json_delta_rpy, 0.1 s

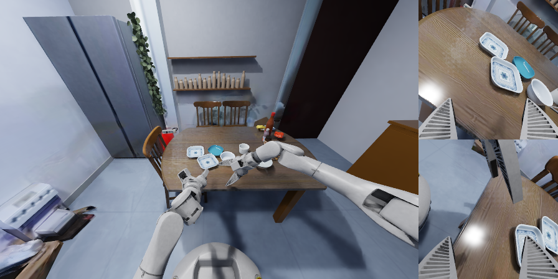R 527 -50 111, 22 62 -76, 78 35 51, 119. L 512 94 111, 80 -3 -59, 35 -78 51, 119. Base. Camera 51 27 689, 83 0 -56, -1 -100 -2

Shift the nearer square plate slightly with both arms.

{"base": {"forward": 4.8, "left": 0.2, "turn_left": 0.0}}
